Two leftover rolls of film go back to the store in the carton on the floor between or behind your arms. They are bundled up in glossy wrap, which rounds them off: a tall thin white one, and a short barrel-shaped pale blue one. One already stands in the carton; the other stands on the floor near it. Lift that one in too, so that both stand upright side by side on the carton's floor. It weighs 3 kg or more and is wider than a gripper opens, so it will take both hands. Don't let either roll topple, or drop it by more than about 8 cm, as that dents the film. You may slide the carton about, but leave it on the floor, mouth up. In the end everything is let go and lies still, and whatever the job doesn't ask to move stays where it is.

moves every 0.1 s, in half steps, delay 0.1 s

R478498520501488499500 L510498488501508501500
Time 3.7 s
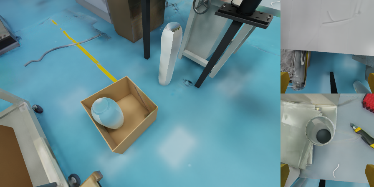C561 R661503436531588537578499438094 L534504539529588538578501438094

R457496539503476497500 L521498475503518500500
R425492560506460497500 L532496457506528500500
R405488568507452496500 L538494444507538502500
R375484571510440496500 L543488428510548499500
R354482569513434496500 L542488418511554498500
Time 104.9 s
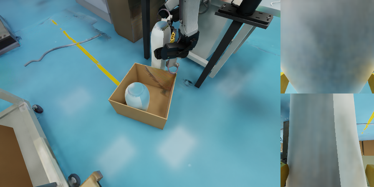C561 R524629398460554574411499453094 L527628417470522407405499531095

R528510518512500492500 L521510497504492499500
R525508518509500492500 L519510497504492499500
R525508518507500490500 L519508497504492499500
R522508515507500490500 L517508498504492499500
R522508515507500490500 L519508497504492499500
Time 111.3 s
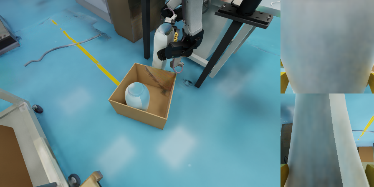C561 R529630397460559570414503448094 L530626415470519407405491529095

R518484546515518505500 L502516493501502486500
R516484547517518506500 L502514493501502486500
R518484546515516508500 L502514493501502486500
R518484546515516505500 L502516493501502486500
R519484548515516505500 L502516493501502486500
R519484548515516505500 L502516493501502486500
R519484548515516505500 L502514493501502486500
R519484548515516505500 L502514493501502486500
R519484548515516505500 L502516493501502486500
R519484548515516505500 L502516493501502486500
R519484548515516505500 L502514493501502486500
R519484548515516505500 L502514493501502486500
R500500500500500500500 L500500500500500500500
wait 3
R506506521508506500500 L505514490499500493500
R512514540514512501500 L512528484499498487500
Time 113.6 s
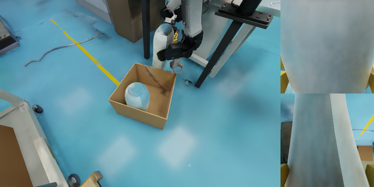C561 R528631397459558571415504448094 L530626415468516407405491531095

R500508497
R511504512504504499500 L507500493499500496500
R517502525509508498500 L513498491497500494500
R518500535511512498500 L516496488496500493500
R521496543513514499500 L519492485493502493500
R520488552517518501500 L523486484491504490500
R521480562522520504500 L525480483489506488500
R518466567527524508492 L525470480486508488492
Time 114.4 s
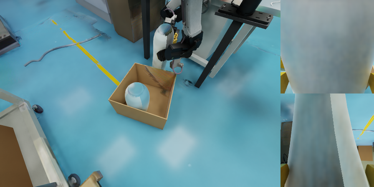C561 R528631397460557571414504448094 L530626415468516407405492531095

R512454573531526513492 L525462477482510486492
R505442571533528518492 L524454478481512488492
R498428572537528523490 L521446478478514491490
R494418571538530527490 L519438477476516489490
R490406572541530530490 L518432478475518490490
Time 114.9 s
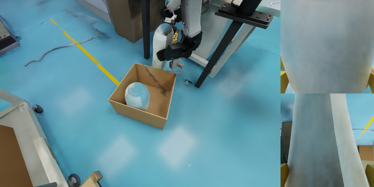C561 R528631397460557572414504449094 L530626415467515407406492532094

R488396570544530533490 L518426475475518490490
R487386569545530537490 L517422474474520489490
R486380567545530537490 L520416471475518488490
R486372565548530537490 L520412468474518486490
R487362563551530540490 L524406464475516485490
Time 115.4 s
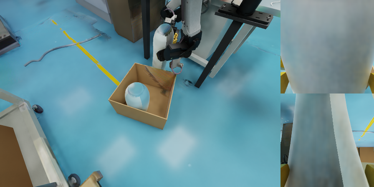C561 R528631396462560571414505449093 L530625414468517407405492531094

R483352562552528545490 L523400463474518483490
R480340561554526550490 L523394463474518483490
R480332559553526555490 L526392460475516482490
R482326557553524555490 L526388457475514482490
R482322557553524555490 L527386459475512482490
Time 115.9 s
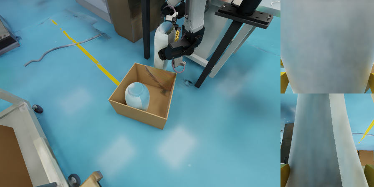C561 R530626394464561570415508449091 L532621412470520407405493529094

R482318557554524556490 L529382460475512482490
R482314560554524556490 L528380463475512482490
R483312562556522558490 L530378464475512482490
R482312563554522559490 L531376466475512482490
R482312563554522559490 L531374469475512482490
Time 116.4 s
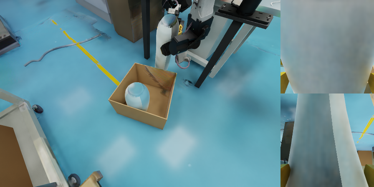C561 R533616392463562569415507447091 L534611410472521406404494528094

R482310563554522559490 L531372469475512482490
R483310567554522559490 L534370472474512480490
R484312569554522559490 L535368476474514480490
R486312573556522558490 L535366482473514479490
R490312577557522556490 L536362486470514479490
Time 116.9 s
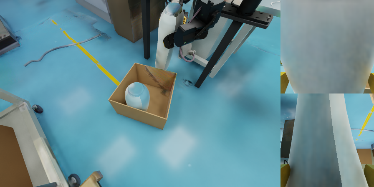C561 R535604390461563567415504447091 L536599409471522407404492528094

R491312579558522555490 L537360490468514477490
R494312579560522556490 L536358489468514477490
R487312574558520558490 L533356486466516477490
R484310572558520561490 L530354483464516479490
R480308567557520562490 L529352481464516479490
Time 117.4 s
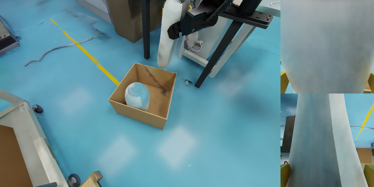C561 R539592392461563567416505446090 L540587411473524407404493526094

R479306566555520563490 L528350483464518479490
R476306563557520565490 L526346481464518479490
R473306560555520566490 L526344478461518479490
R468306551554518567490 L522344471461518476490
R463304548552516569490 L518342470464520479490
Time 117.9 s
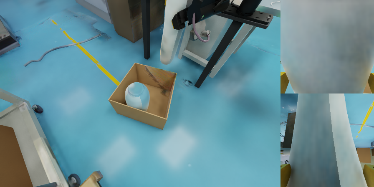C561 R542580391462563568416507446089 L542575411476524406403495524094

R456302541551514570490 L514336462465520480490
R450302532549514571490 L516334455467518479490
R448304523546510571490 L514334447466518477490
R445308517545508573490 L514332441468516477490
R442314505538506571490 L512332427468516477490
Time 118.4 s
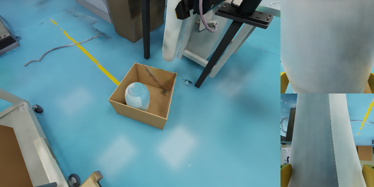C561 R542567387462561570415507447086 L543562407477521405403497523094

R437320493535504568490 L512328413469514475490
R427334477531504566490 L507332396467514476490
R418348464530504562490 L501334380466512474490
R407362463529504561490 L491340375464512473490
R401372466527506559490 L488344375464512473490
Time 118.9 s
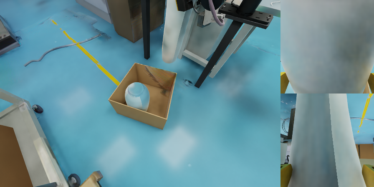C561 R539556375464562570413505451086 L540552395473518405404497527094

R392384471524508556490 L483356375463512474490
R386392474523510552490 L477362372460512471490
R381406476522510548490 L472374369459510473490
R376414478521510546490 L470380364456508473490
R384438489522510542490 L479406373457508474490
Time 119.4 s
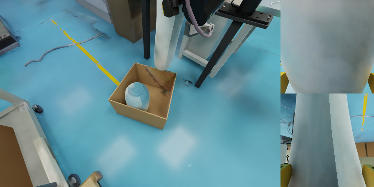C561 R526554359469562572408501460086 L529550379463516409407495537094

R392458504522510539490 L488426381459506476490
R407484523524508535490 L503450397459506476490
R418502537526508531490 L515468407460506474490
R424518548526508528490 L522484415460506474490
R426528552524508527490 L526494416459508476490
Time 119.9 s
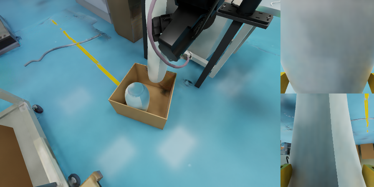C561 R516569348476563574405499469086 L522566368454516413411495546094

R428536558524508524490 L528500418457508477490
R431538561526506522490 L530500418457506477490
R433538566527504521490 L533498418458506478490
R436540569529504520490 L536496418458506478490
R439538572529504517490 L537490420458506478490
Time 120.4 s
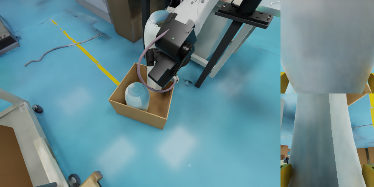C561 R514595346482565574403499477086 L521592365447516417415495553094

R440536577530504515490 L540484420457506477490
R444528581529504514490 L542474421457508477490
R447522584531504513490 L543466420457508477490
R450510584531504513490 L543450420457510477490
R451502586531504510490 L545442418457510477490
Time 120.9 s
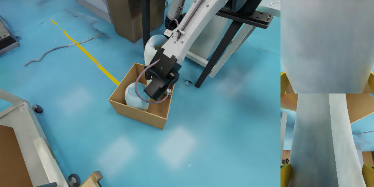C561 R512617346486567573401499483086 L520614365442516420419495558094

R459500586531504507490 L543440425461510479490
R466500588531504504490 L543442431464510481490
R481502586531504501490 L539454448471508483490
R492504580528506498490 L537466461475508485490
R504502572524506494514 L532478476482506489514
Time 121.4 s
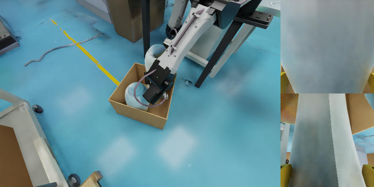C561 R512628348490567573401499487086 L521625366438516423422495562094

R514512566520508490510 L527498491489506491500
R517512557517506489507 L525508504493504493500
R519516542509508495500 L519516515497502494500
R518514532506508495500 L520512507496498493500
R517512525504508496500 L517510498496496493500
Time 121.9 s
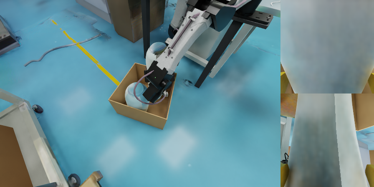C561 R514628353493563578401503489094 L523626369434514427425494566095

R512510519503508497500 L512508492496496493500
R512510519502506496500 L512508492497496494500
R512510519502506496500 L512508492497496494500
R512510519502506496500 L512508492497496494500
R511508517500508497500 L510508491499496493500
R508508514500506497500 L509508489499494493500
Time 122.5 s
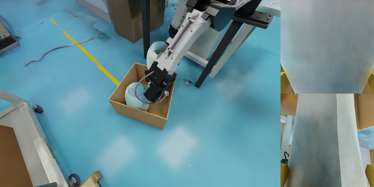C561 R515629354494562578401504489094 L524626370433513427426495567095

R508508512500506497500 L509506486499494493500
R509508510500506497500 L509506486500494494500
R509508510500506497500 L509506486500494494500
R508508512500506497500 L509506486500494494500
R509508510500506497500 L509506486500494494500
R509508510500506497500 L509506486500494494500
R508508512500506497500 L508506485500494494500
R507508510500506497500 L509506486500494494500
R509508510500506497500 L509506486500494494500
R508508509500506497500 L509506486500494494500
R504508513 L507504496500494494500
R499508517 L507502505500496494500
R501508518500504497500 L511502512
R502508517 L513502518500496497500
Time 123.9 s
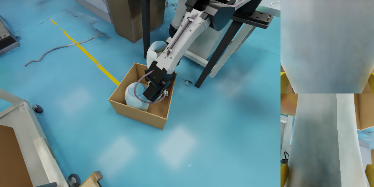C561 R514629355495562578401504490094 L524626371432513427427495568095

R504508507501500499500 L520500519
R504506496 L525498518500496497500
R504506480 L529494522
R504506463497496500500 L532486523
R507502448491496502500 L524476524493500495500
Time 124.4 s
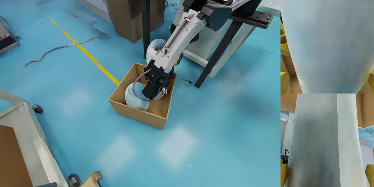C561 R514629358497560580400505492094 L527628375434515426425492566095

R508494438486496502500 L510474526493504498500
R507478428480498502500 L499472528493506501500
R506466421476496503500 L490472528494508503500
R502462425476496503500 L486474526496508504500
R499448428477496505500 L485474525493508504500
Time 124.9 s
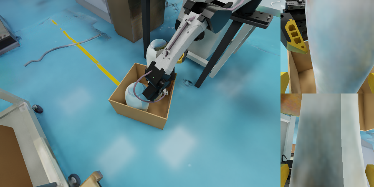C561 R516630356498562578400506493094 L533626376437517425423495564095

R495444429477496505500 L482476525494508505500
R489442432479494506500 L480478526497508508500
R487444433479492506500 L480478526497508508500
R487448436481492506500 L481478523495508510500
R489450437483492505500 L482478522495508510500
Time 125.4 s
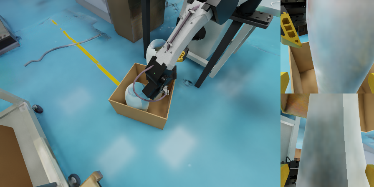C561 R517626354501567574400507495094 L533624376436518425423498564095

R490450439484492506500 L481480523497508511500
R491446440484490506500 L481478523497506511500
R490448442484490506500 L481478520495506510500
R487452439484490506500 L479478522497506511500
R487460441486492508500 L479480522499508514500
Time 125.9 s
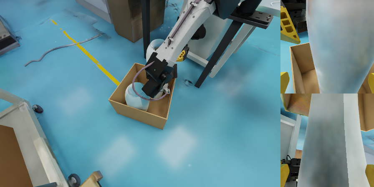C561 R517623353501568573400508495094 L533623376437517425423500564095

R488464443486492508500 L479482522501508513500
R488464443486492508500 L481482520498508513500
R488464443486492508500 L484478518494506508500
R491466451488492508500 L485482516497506508500
R491478470491496505500 L488490514500504508500
